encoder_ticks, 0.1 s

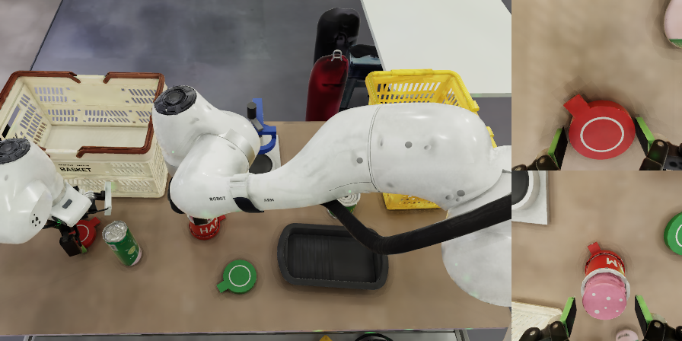R joints 17 29 39 -97 -21 119 145, 417 105 102, 0 0 -100, -98 -18 0, 76. L joints -18 -8 18 -157 6 150 66, 391 408 2, -1 0 -100, -94 -34 1, 88. Camera -10 -4 864, 57 -2 -82, -2 -100 2
2238,2381,2497,945,1806,3400,3702,76,1845,1957,2258,257,2116,3758,2802,88

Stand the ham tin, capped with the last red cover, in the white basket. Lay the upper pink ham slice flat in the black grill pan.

2238,2381,2497,945,1806,3400,3702,72,1845,1957,2258,257,2116,3759,2802,83
